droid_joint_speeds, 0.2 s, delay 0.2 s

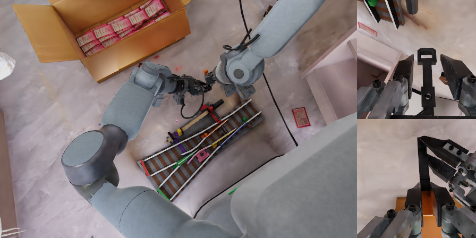R joints 36 75 -120 109 -25 -22 -36, 419 -104 202, 39 2 -92, -6 100 0, 12. L joints 6 -68 69 -59 125 -12 -46, 402 -97 146, -24 -72 -65, 92 4 -38, 32. Camera 151 199 1089, 21 -14 -97, -55 -84 0

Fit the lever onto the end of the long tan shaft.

[0.00, 0.00, 0.00, 0.00, 0.00, 0.00, 0.00, 1.00, 0.00, 0.00, 0.00, 0.00, 0.00, 0.00, 0.00, 1.00]
